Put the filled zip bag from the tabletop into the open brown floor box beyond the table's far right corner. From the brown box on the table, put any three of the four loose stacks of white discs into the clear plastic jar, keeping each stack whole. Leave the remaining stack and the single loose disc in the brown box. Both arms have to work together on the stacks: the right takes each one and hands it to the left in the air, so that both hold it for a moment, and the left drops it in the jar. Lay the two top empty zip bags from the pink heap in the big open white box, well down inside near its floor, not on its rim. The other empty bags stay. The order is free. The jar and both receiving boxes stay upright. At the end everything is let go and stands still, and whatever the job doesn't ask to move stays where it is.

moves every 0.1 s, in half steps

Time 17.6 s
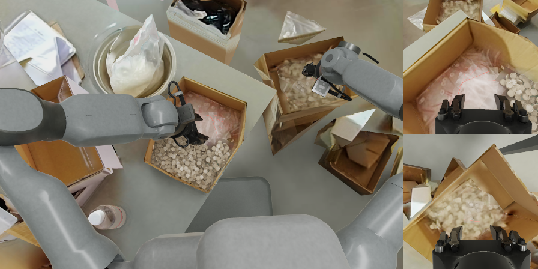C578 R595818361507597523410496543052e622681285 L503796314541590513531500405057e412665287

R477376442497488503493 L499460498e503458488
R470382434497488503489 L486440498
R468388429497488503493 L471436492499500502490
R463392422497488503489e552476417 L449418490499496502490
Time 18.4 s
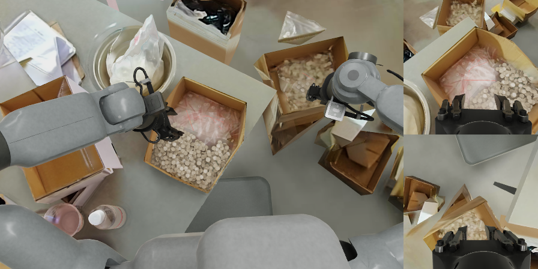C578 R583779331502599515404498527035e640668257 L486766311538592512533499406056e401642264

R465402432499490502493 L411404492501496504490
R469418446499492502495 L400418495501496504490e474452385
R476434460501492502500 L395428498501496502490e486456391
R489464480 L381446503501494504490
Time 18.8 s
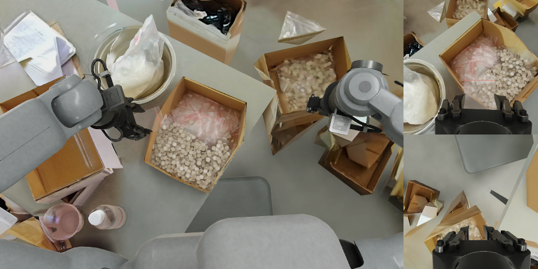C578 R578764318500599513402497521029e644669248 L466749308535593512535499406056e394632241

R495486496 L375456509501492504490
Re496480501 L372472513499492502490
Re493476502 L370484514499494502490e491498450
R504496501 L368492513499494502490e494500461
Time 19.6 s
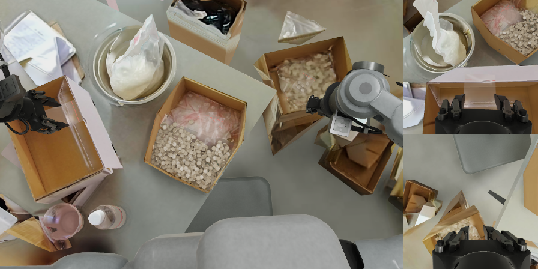C578 R577762318499599514402496520029e643665246 L412746312530595513541500409056e387636223

R503498503 L417588506e459562514
L457612497
L480612497
L495592495
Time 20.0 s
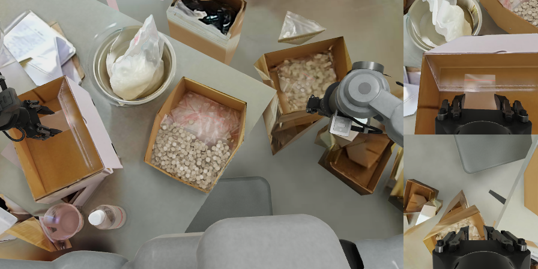C578 R577762318499599514402496520029e643663246 L403767311529595513542500409056e380647228

Re493482502 L499572496
Re493480502 L501556502
R504496501 L502552501
L501526502500500500514e490524506
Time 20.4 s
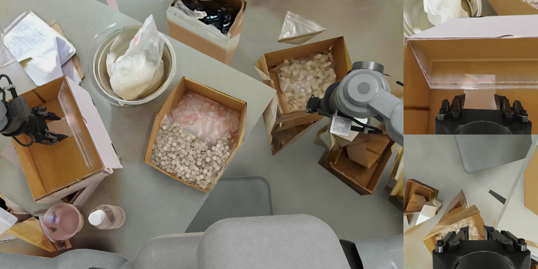C578 R577762318499599514402496520029e642661246 L403778310529595513542499409057e378653231

L501506502500500500513e492514498
L502496507502500499510
L501498504
L501498504
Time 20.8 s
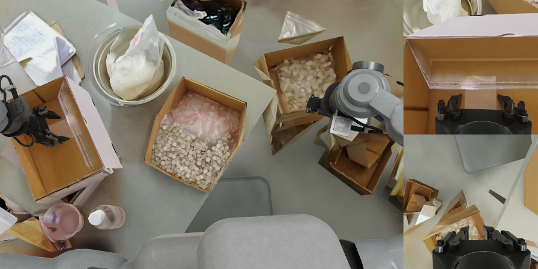C578 R577762318499599514402496520029e642661246 L403779311530595513542499409068e377654230

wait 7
L502474501
L504450501
L510418501
L513400497
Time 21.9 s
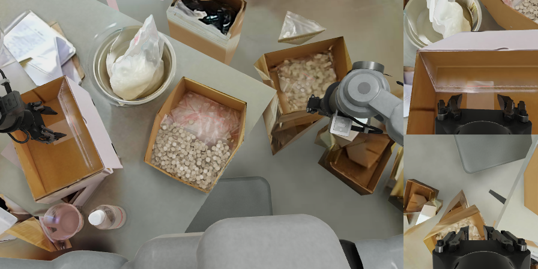C578 R577762318499599514402496520029e642661246 L404766312530594513542500409068e379650227

L525384499
L538382498
L576410496500498500500e514470471
L605438496502494499500e511482482
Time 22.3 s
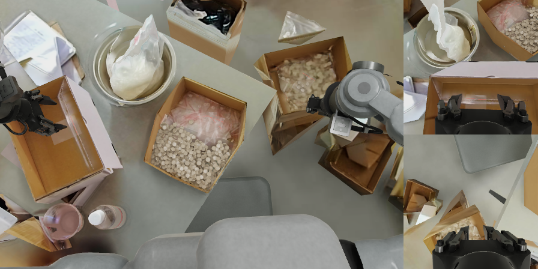C578 R577762318499599514402496520029e642661246 L415746312530594515545500411068e383641221

L629474490501494496500
L632496488501494498500
L637512486501494498500
L635516485501494498500e528470549
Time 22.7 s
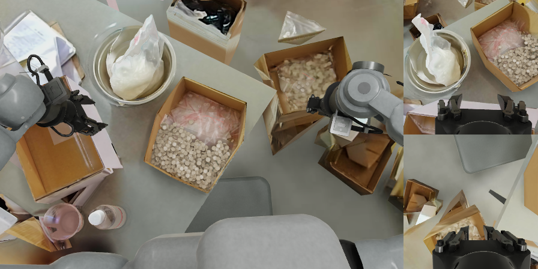C578 R577762318499599514402496520029e642661246 L441744312531593519552501414068e385639225

L635528485499494498500e540462567
L626538487498494499500
L622554486499494498500
L619562489501494498500
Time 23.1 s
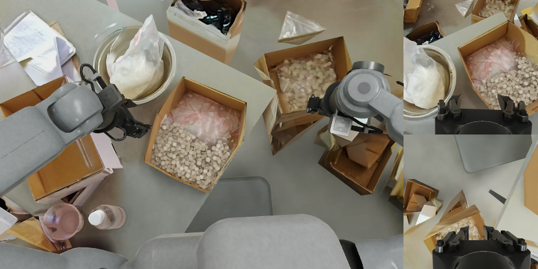C578 R577762318499599514402496520029e642661246 L466752312531592523558501419068e393635242

L611576489499494498500e581478622
L606584492499496498500e596486628
L593594494498494499500
L590598496499494498500
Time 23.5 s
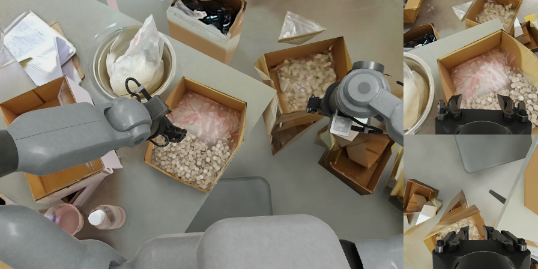C578 R577762318499599514402496520029e642661246 L487769313532591526563501422068e409636267

L585598499499494498500
L583596500499492498500
L568582500500494500500
L552570500500496500500
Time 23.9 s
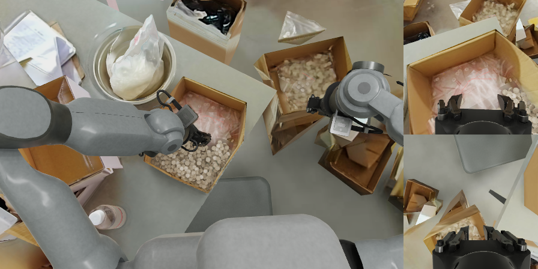C578 R577762318499599514402496520029e642661246 L502786313531591528566500425068e422649286

L533556501e516566540
L517552498e500564529
L509530498
L502510499
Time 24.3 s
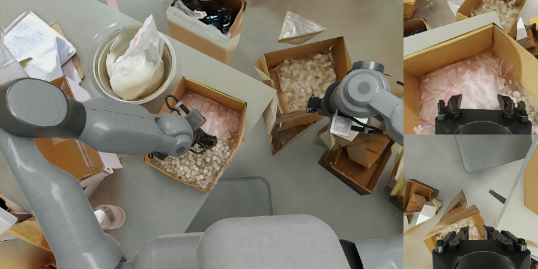C578 R577762318499599514402496520029e642661246 L505794313531591528567500426068e424659291

hold
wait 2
L502508501
L501516502
L499518502
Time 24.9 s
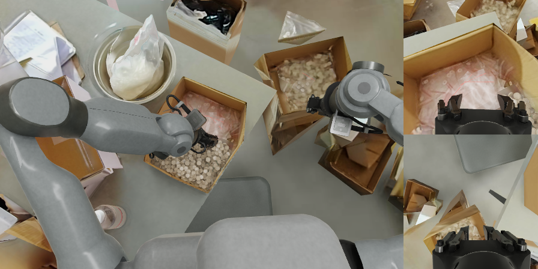C578 R577762318499599514402496520029e642661246 L506795314531591528567500426068e424660292

L498518499e491522504
Re495486503 L499512496498502499480e487520501
Re493484502 L505504491498500499480
L503500497500500500486
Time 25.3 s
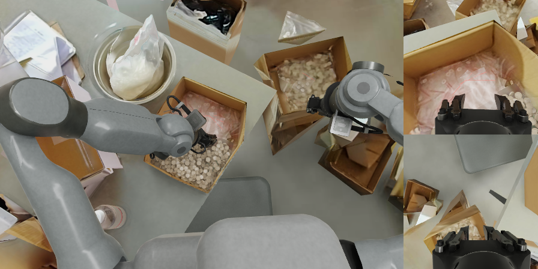C578 R577762318499599514402497520029e641659246 L506797314531591528567500426057e423663292

L502502494500500500491
L500482494498500499492
L498462493498502499492
L486442498
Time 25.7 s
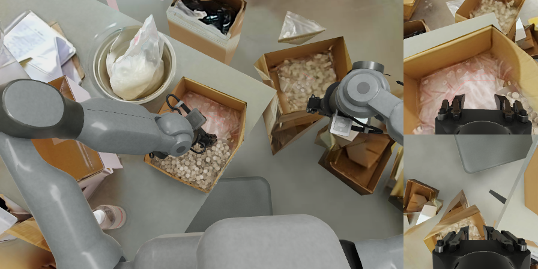C578 R577762318499599514402497520029e641659246 L505792313532591528566500425057e421659290

L471438494499504502490e453460458
L449424490499506502490e433448436
L437408487498508501490
L425400488497508503490
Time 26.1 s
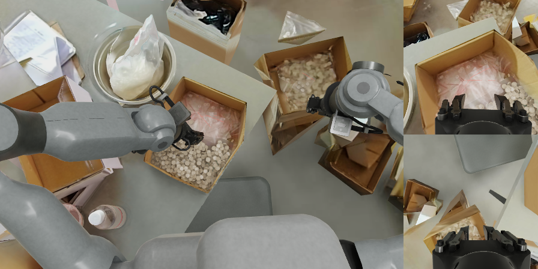C578 R577762318499599514402497520029e641659246 L495776312532592525562500422057e409648276

L422400489499508502490
L418404488499508502490
Re495490503 L415408485499508504490e458436374
R475502491498502501500e482474520 L406416487499508504490e468444373
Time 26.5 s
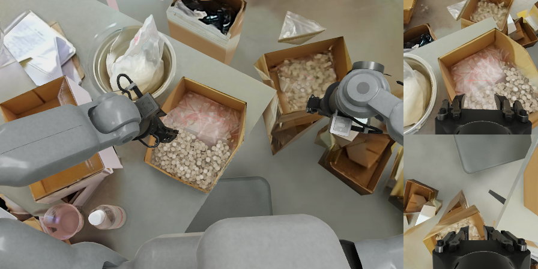C578 R576762318499599514402496521029e640657248 L478756309532592521556500417056e396637252

R453502483496504501500 L392424485499508504490
R421504470492504498500 L384442483498506501490
R401506460492504498500 L382452484499506502490e472494384
R388508455490502497500e432456583 L378468483499506502490e491484398
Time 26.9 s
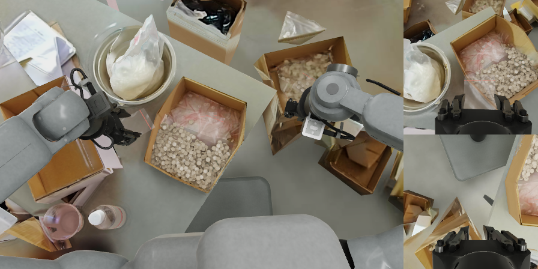C578 R560762313498599510404496528029e630648258 L455745305531593518550500413056e388635228

R383508449490504499500e424466587 L370478481499506504490
R379508448489504501500 L369490479497504503490
R377508450489504501500 L371492479498504501490
R378510452490504499500 L373506478498506501490e508492455
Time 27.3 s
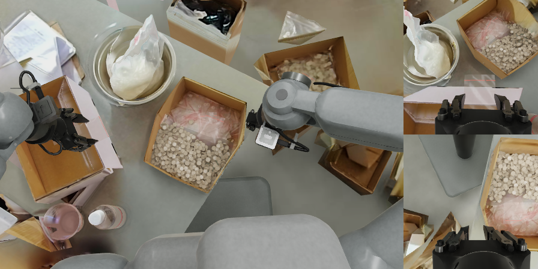C578 R536763303497600503407496535029e614642274 L430743300531594515544500410056e387635213

R378510454490504499500 L373518478497506503490e504496470
R378516454490506499500 L396560478
R377522456489506501500e396524577 L425592486
R381542457489506501500e396544577 L461614483
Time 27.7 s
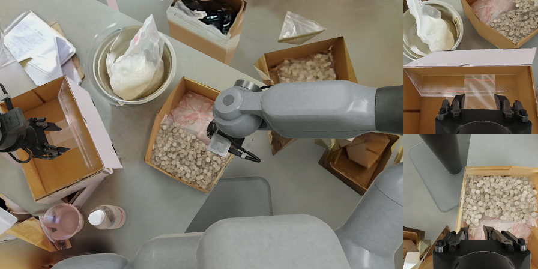C578 R515765297497600498409498541029e596641287 L413753298529595514541501409056e385638211

R386558456489506501500 L482612489
R405580461489506501500 L497592489
R420594468489506501500 L498574491
R447592475490504499500 L497560495
